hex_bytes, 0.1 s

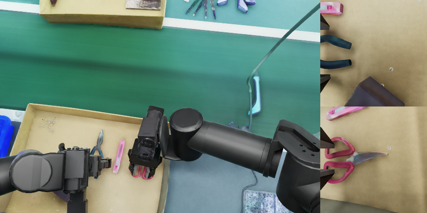R -56 834 96, -17 90 -40, 97 9 -22, 33. L -202 841 126, 1 97 24, -100 0 3, 69. Camera 860, 0 94 34, 100 0 0

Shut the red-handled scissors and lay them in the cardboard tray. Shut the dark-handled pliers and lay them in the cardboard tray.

7E08057B8800800800AE07F48037B78008008005A0
